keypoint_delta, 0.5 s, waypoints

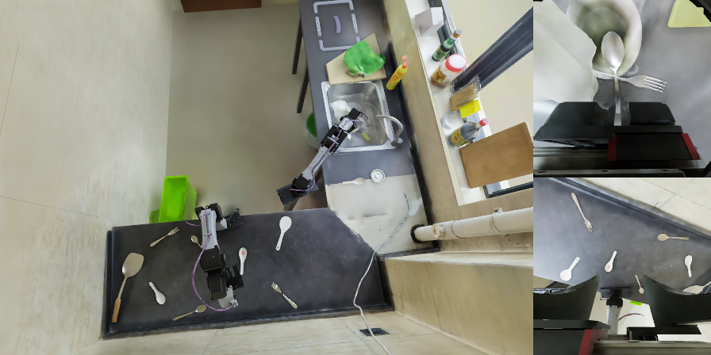R -168 1308 -113, 20 87 -46, -92 0 -39, 87. L 509 1783 780, 28 94 19, 53 1 -85, 8. Camera 1632, 0 97 26, 100 0 0

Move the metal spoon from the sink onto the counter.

R500500500500500500500500500 L499448497494501505502502492
